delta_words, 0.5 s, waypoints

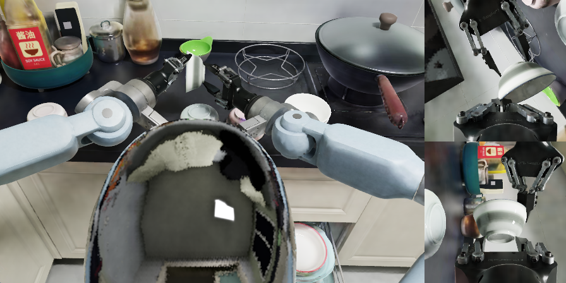R -6 475 755, -66 -3 75, 4 -100 -1, 53. L -48 426 754, 49 0 87, -45 86 25, 6. Camera 631, 2 69 72, 100 -2 0

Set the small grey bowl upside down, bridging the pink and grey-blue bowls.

R left 1 down 2 near 1 tipright 1 close 41 L left 16 up 8 near 3 tipaway 0 open 29
